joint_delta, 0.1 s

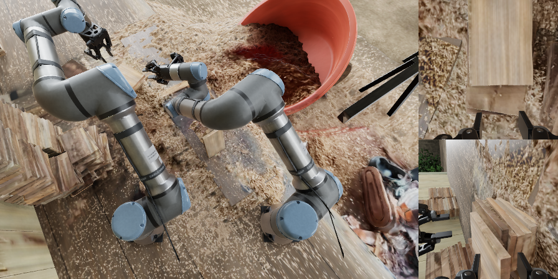R joints -49 -148 -75 18 118 80, 690 316 121, 30 88 -37, -17 -34 -93, 44. L joints -60 -138 -45 -92 84 154, 760 512 158, -3 -14 -99, -83 56 -6, 44. Camera -43 -2 949, 41 1 -91, 0 -100 -2

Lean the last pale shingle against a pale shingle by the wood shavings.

R505490514498495503501 L500500499501500500499
